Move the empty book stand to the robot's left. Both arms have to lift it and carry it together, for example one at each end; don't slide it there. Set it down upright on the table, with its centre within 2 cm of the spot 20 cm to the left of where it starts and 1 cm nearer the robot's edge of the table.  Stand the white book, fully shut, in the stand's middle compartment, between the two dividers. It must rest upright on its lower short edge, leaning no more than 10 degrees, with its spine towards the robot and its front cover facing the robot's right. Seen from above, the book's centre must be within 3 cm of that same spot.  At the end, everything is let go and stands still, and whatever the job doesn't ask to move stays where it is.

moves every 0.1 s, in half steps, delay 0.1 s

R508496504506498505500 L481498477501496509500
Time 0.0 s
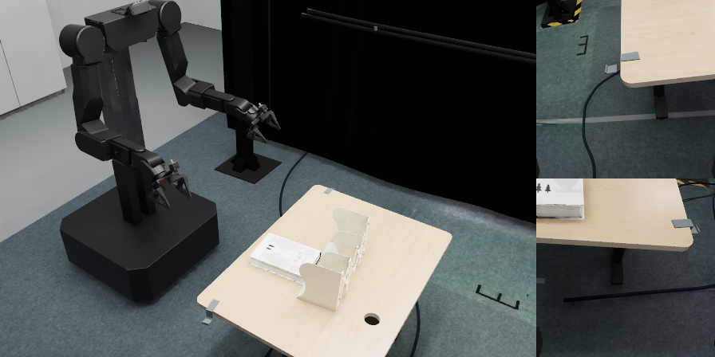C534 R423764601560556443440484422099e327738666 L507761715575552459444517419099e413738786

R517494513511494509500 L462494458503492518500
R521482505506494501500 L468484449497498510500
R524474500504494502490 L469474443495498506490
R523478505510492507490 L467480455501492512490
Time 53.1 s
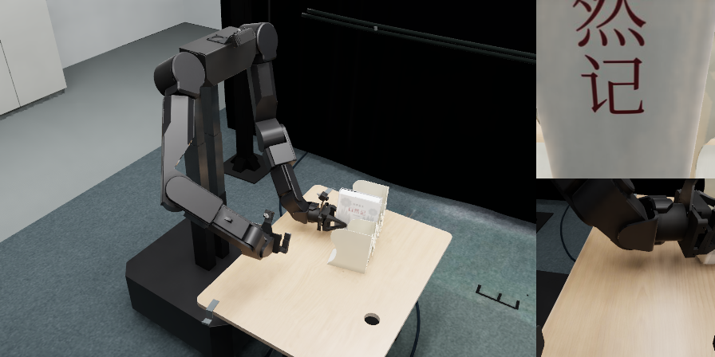C534 R508776577542533585590500456097e436706540 L573790605593501464464499407039e512737675

L509496491501500492490
L506498491
L505498489
L504500492
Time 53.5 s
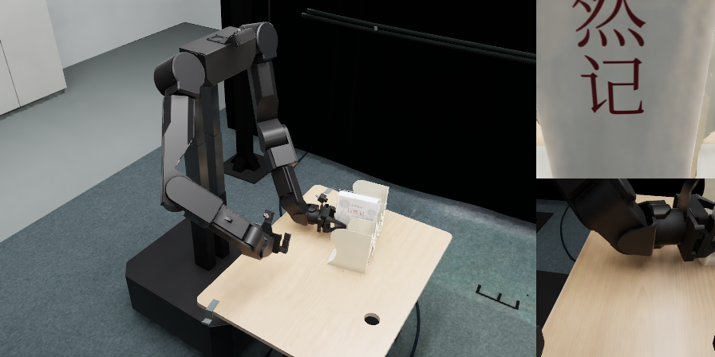C534 R508776577542533585590500456097e436706540 L573791605593497463463501407039e514736673

L501504494
L499506496
L499506496
L499504496
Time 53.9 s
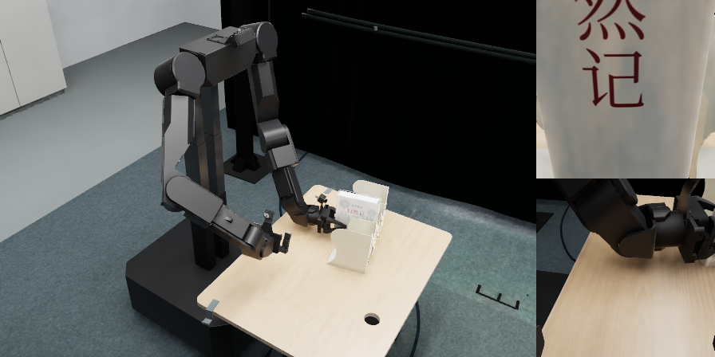C534 R508776577542533585590500456097e436706540 L573791605593495463463501407039e514736671

L499504498
L499504498
L499504498
L499504498
L499504498
L499504498
L499504498
hold
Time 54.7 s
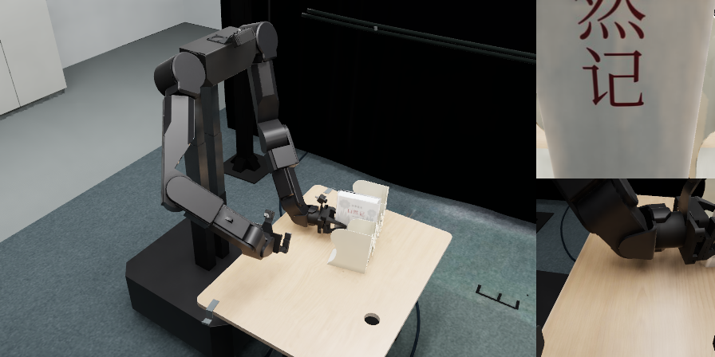C534 R508776577541533585590500456097e436706540 L573791605593495463463501407039e514735670

hold
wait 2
L500504500501500502524
L500504500501500502524
L500502500500500500521
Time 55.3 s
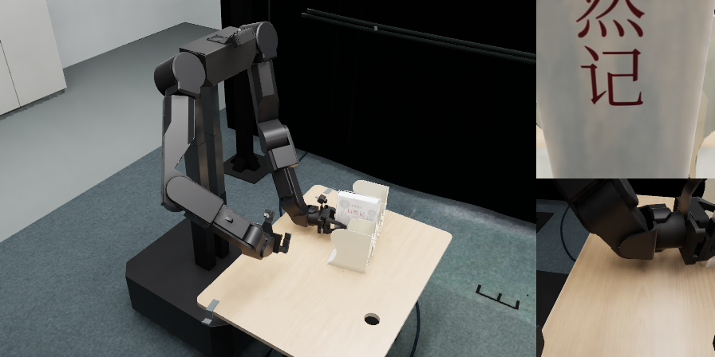C534 R508776577541533585590500456097e436706540 L573792604593497463463501407057e514735670

hold
L503500505
L502500506
L501500504
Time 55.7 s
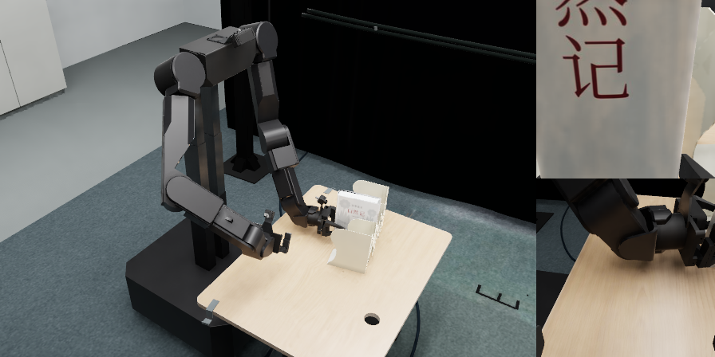C534 R508776577541533585590500456097e436706540 L573792604593497463463501407061e514735670

L482496513
L462494520
L439490529
L433488533
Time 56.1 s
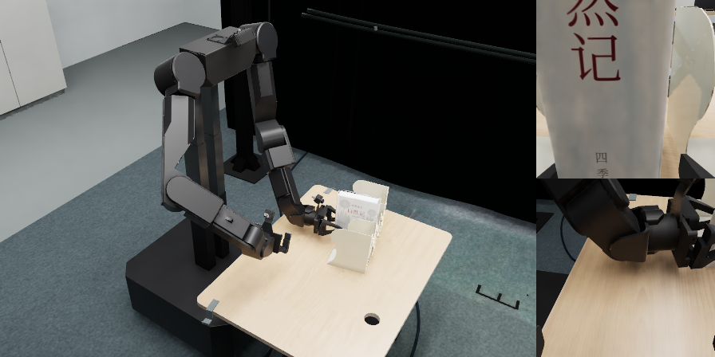C534 R508776577541533585590500456097e436706540 L566792606593499464464500407061e508737674

L441478537
L447470536
L463472527
L469472522
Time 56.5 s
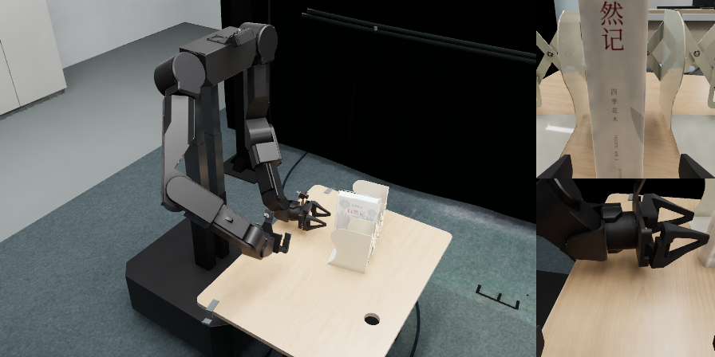C534 R508776577541533585590500456097e436706540 L553790611593499464464500407061e499741684

L474472521
L472472523e492504540
L472480523e497502537
L483480517
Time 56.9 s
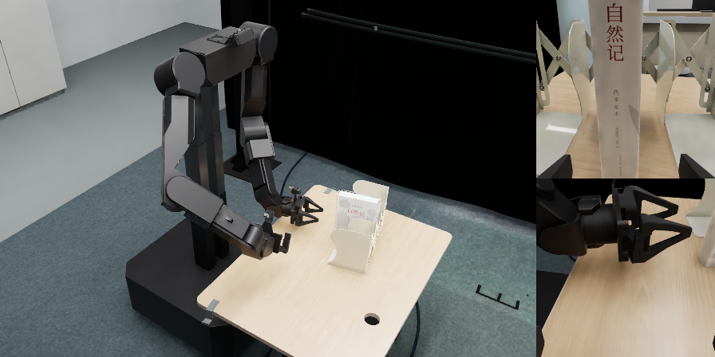C534 R508776577541533585590500456097e436706540 L548787613593499464464500407061e495742688

L489484515
L489486513
L490488517
L489486515
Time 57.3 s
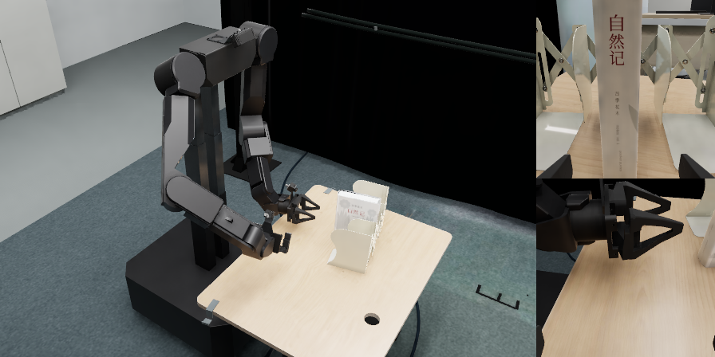C534 R508776577541533585590500456097e436706540 L545785614593498464464499407061e494742691

L488488518
L490488517
L494490516
L499492513e512500516
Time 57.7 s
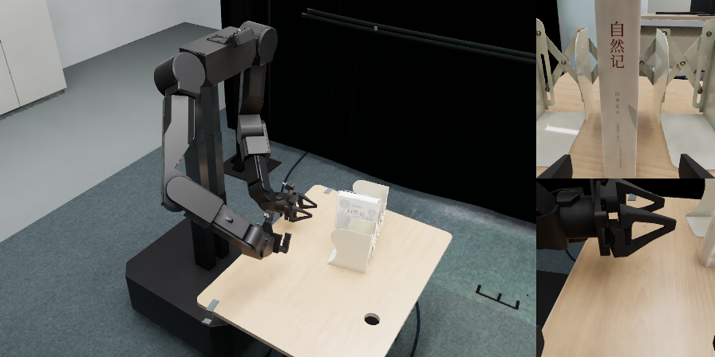C534 R508776577541533585590500456097e436706540 L543784615593498464464499407061e492742692

L501492512e515500514
L504494509
L510488507
L510490507
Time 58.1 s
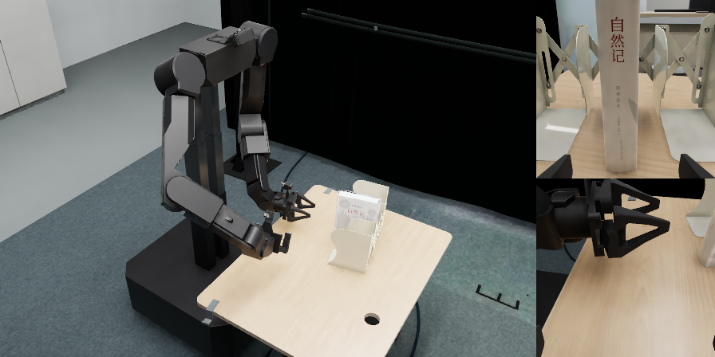C534 R508776577541533585590500456097e436706540 L542784616593498464464500407061e493742693

L509490509
L509490509
L509490509
L509490509
L509492509
L509492509
L506494505
L505494504
L505494504
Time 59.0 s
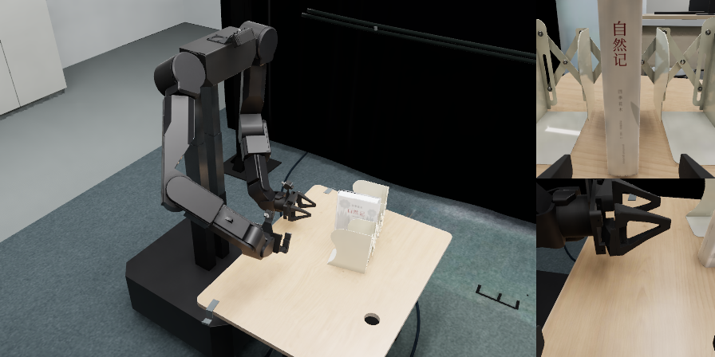C534 R508776577541533585590500456097e436706540 L542784616593498463463500407061e493742694

L505494504
L502496503
hold
hold
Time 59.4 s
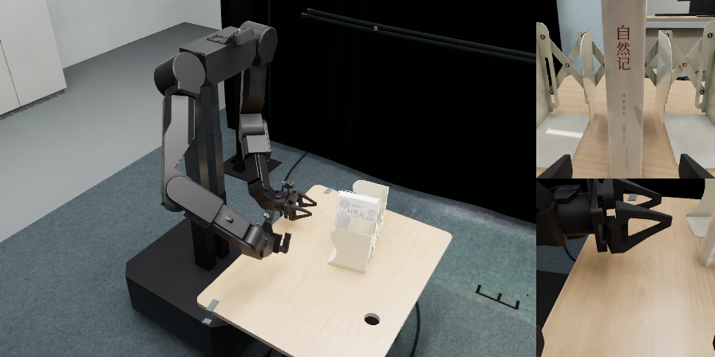C534 R508776577541533585590500456097e436706540 L543783617593497463463500407061e494742694

hold
hold
hold
hold
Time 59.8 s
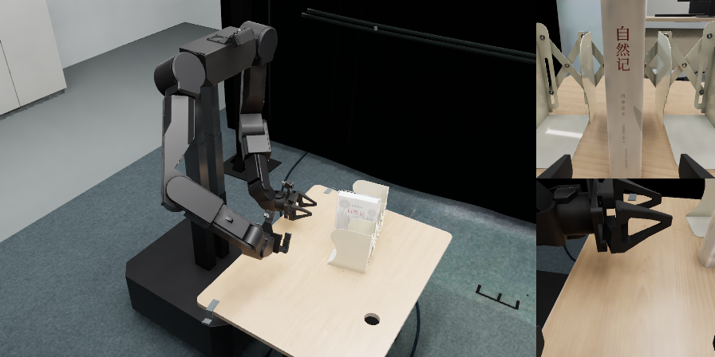C534 R508776577541533585590500456097e436706540 L543783617593497463463500407061e494742694

hold
hold
hold
hold
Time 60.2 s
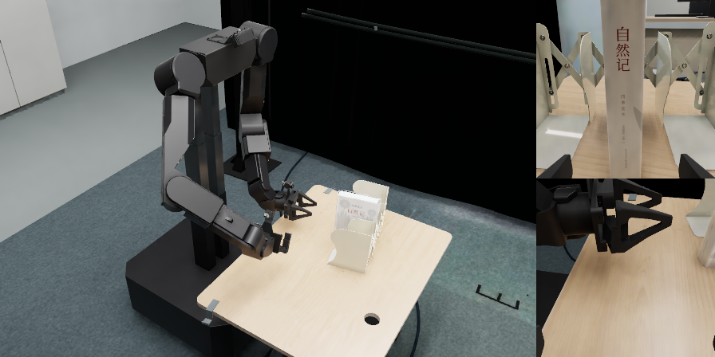C534 R508776577541533585590500456097e436706540 L543783617593497463463500407061e494742694

hold
hold
hold
hold
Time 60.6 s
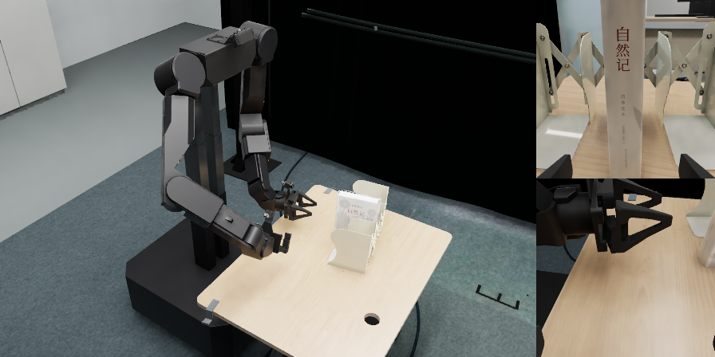C534 R508776577541533585590500456097e436706540 L543783617593497463463500407061e494742694

done
